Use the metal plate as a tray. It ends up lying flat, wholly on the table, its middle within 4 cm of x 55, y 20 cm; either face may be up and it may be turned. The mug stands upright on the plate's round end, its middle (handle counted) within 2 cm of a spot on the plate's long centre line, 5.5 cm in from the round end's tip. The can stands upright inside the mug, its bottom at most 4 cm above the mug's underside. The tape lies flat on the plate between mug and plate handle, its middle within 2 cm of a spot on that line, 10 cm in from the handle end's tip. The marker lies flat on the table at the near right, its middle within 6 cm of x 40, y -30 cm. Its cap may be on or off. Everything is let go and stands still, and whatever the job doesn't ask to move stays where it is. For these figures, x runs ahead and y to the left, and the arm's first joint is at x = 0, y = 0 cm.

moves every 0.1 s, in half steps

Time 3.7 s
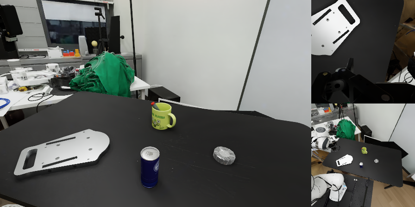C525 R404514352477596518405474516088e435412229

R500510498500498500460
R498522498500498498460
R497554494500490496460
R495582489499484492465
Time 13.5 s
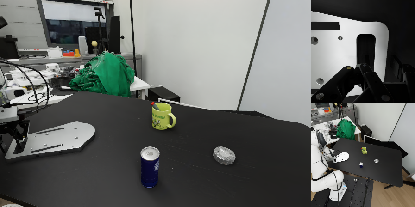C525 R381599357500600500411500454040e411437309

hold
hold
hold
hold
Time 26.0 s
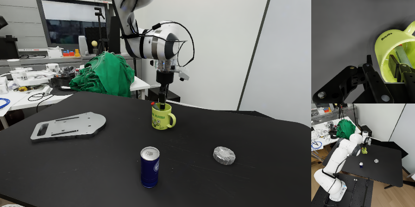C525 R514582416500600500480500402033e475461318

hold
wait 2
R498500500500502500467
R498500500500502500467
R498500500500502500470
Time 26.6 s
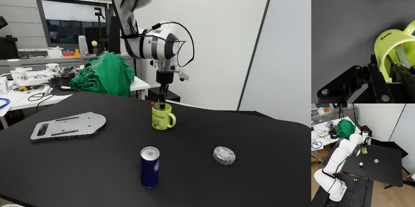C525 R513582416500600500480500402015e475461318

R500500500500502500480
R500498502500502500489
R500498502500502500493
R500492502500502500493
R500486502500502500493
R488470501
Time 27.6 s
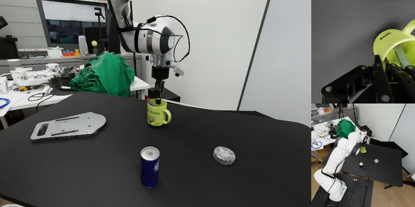C525 R506577417499600501480500402007e473455317

R378450493
R372460492
R374466493
R376472491
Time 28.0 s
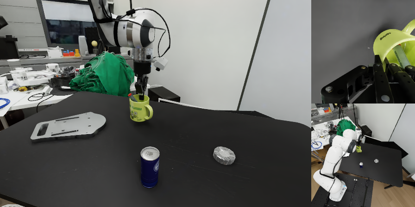C525 R486573417499600500480499402007e466448316

R380474493
R382476493
R382478495
R382480497
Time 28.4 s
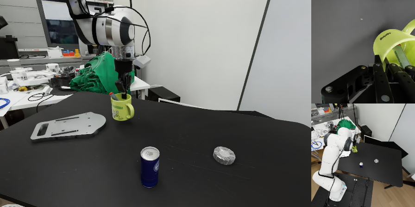C525 R467572415498600499480499402007e458443316

R381482499
R383486502
R385490502
R395494505
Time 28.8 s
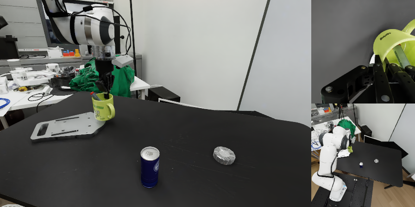C525 R447572414498600499480499402007e451441316

R407498506
R431502509
R449506509
R475510511
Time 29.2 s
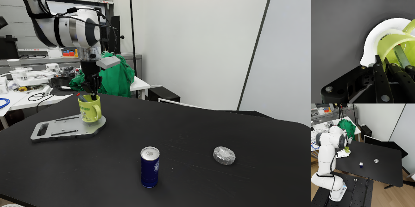C525 R435574413498600499480498402007e447441317

R490516515
R502518516
R506520521
R506516521
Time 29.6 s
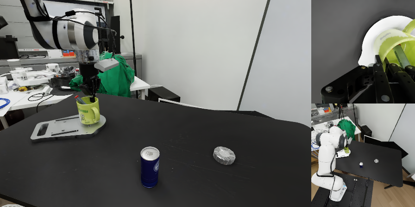C525 R434576412498600499480498402007e446442318

R504510523
R504504523
R503500524
R503500524
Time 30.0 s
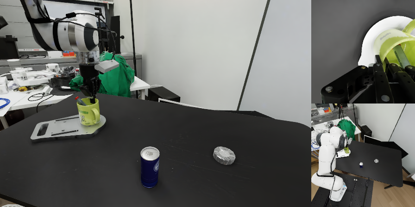C525 R434577412498600499480499402007e446442318

R503500524
R502500522
R500500518
R499502514
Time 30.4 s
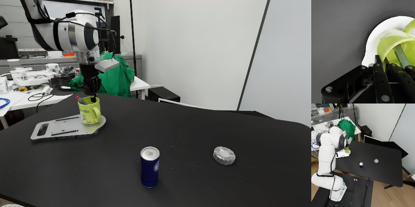C525 R435577415500600500480500402007e446443318

R499504508
R502504502
hold
R502502496
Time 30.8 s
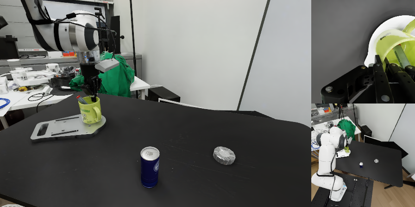C525 R435577416500600501479501402007e446444319

R500502496
R500502496
R500502496
R500502496
R500502496
R500502496
R500502496
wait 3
R500500498500498500526
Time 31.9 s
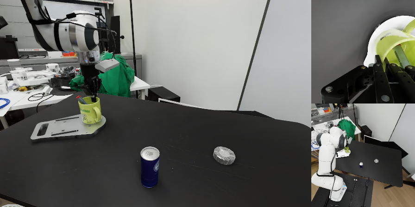C525 R435577416500600500479500402008e446444319

R500500498500498500526
R500500498500498500525
R500498500500500500516
R500488500500500500507
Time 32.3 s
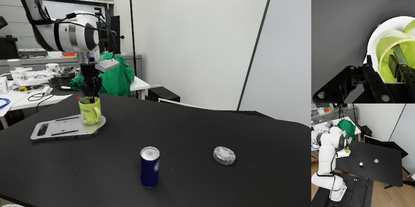C525 R435577415500600500480500402034e446443319

R500476500
R498440500499496506500
R498406498499492510500
R488384481501476530500
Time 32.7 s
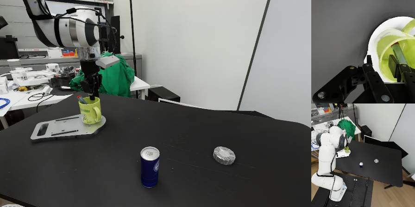C525 R435572416498600499482499402034e447442317

R480376464501462550500
R474404443504460555500
R472438427506462553500
R469472428506472539500
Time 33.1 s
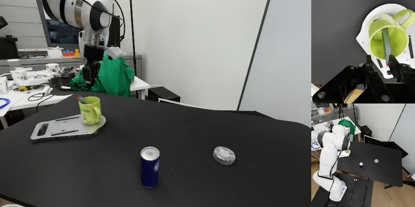C525 R433559412474597498500498400034e456436310

R467490436503480526500
R473494455502488514500
R477490469503494508500
R484486480504498504500
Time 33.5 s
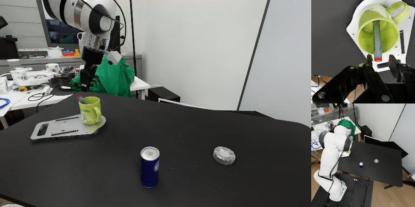C525 R430560407468594496507498400034e459435308

R491482487506500505500
R495482489506500505500
R497482490506500505500
R499486490
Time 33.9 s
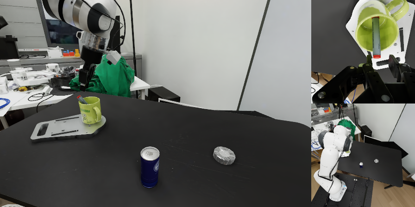C525 R429559406466594496508499400034e459434307

R499490492
R498496496
hold
hold
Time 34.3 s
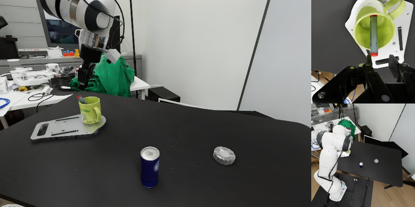C525 R429557404466594498508500400034e458432306

R500502504
R500502504
R500502504
R500502504
R500502504
R500502504
R500502504
R500502504
R500502504
R500502504
R500502504
R500502504
R500502504
R500502504
R489520509500498500507
R483534512500494500507
R478542514500494500500
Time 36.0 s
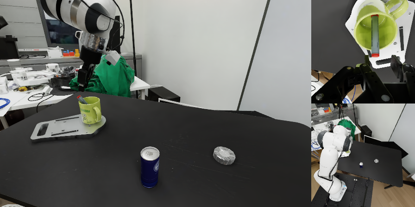C525 R428559405464593497508500400041e459434307

R481546510500494498500
R485542506500496496500
R494536501501496494500
R498530500499496492500
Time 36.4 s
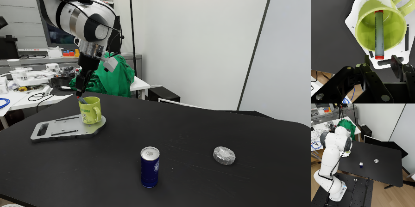C525 R424565405462593497509500400041e460437310

R502526498499496492500
R502524498501496492500
R502524500501498492500
R502524498501498492500
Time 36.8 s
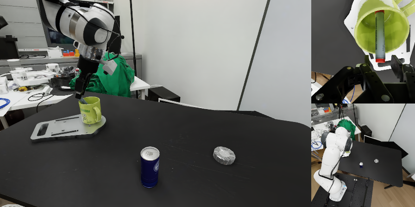C525 R423567405462593497509500400041e460438311

R504520496501498492500
R506514497501496492500
R508510497499496490500
R508508497499496490500
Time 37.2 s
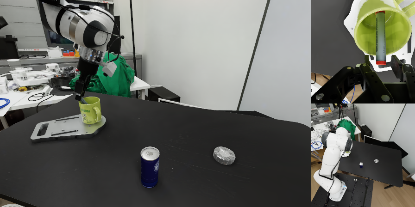C525 R423569405462593497509500400041e460439312

R508506497499496490500
R508506499499498492500
R506504499499500494500
R504500498
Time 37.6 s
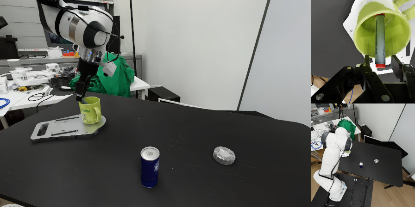C525 R424570405465593496511500401041e459439312

hold
hold
hold
hold
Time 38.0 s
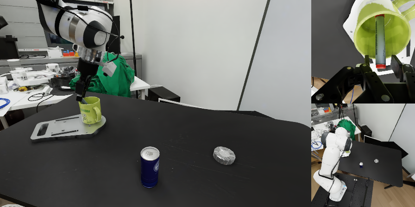C525 R424570405465594496510500401041e459439312

hold
hold
hold
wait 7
R500500496500500500460
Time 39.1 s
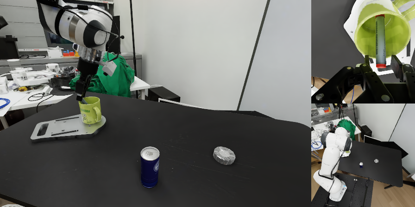C525 R424570405466594496510500401039e459439312

R500500496500500500460
R500500496500500500463
R500500498500500500472
R500498498500500500482
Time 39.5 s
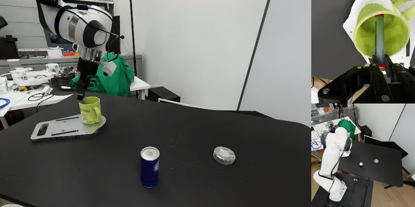C525 R424570405466594496510500401017e459439312

R500498500500500500484
R498488500500500500484
R494476499500500500484
R486442499
R476410497
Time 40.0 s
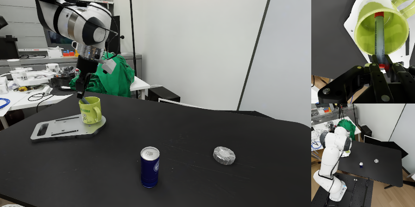C525 R424566405467594496510500401017e457437310

R464370494
R457340491
R468336480496506500490
R483344474492510497490
